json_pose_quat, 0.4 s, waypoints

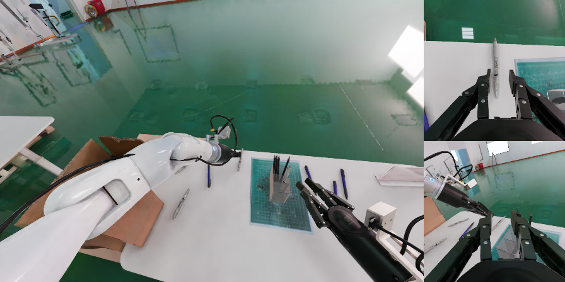R 478 -134 232, 79 61 -6, 58 -78 -24, 31. L 656 99 77, 56 -26 -78, -4 -96 29, 30. Camera 215 21 707, 61 26 -75, 25 -96 -12
{"right": {"position": [0.478, -0.134, 0.232], "rotation": [0.298, -0.714, -0.151, -0.616], "gripper": 0.031}, "left": {"position": [0.656, 0.099, 0.077], "rotation": [0.146, 0.944, 0.026, 0.294], "gripper": 0.030}}

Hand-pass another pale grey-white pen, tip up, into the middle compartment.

{"right": {"gripper": 0.032}, "left": {"position": [0.659, 0.102, 0.075], "rotation": [0.137, 0.945, 0.037, 0.296], "gripper": 0.032}}
